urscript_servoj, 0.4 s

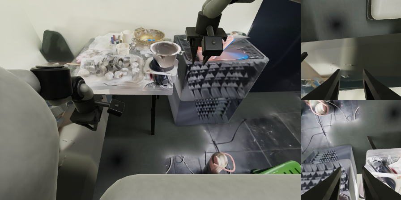R joints -80 42 -58 -90 0 -47 -96, 479 -92 201, -1 -2 -100, 9 100 -2, 30. L joints -60 86 -74 -137 -5 38 -62, 359 248 31, 0 0 -100, -100 6 0, 32. Torso joints 280. Base. Camera 64 61 450, 70 0 -72, 0 -100 0
servoj([-1.4007, 0.7416, -1.0132, -1.5700, 0.0027, -0.8266, -1.6729]) # right
rq_move(171) # right
servoj([-1.0512, 1.4964, -1.2841, -2.3840, -0.0790, 0.6549, -1.0766]) # left
rq_move(164) # left
set_torso([0.280])
set_base([0.000, 0.000, 0.0000])

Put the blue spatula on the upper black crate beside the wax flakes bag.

servoj([-1.4549, 0.7296, -1.0737, -1.5399, 0.0186, -0.8485, -1.6161]) # right
servoj([-1.1590, 1.6564, -1.2380, -2.1722, -0.0387, 0.2162, -1.1809]) # left
rq_move(163) # left
set_base([0.000, 0.000, 0.0007])
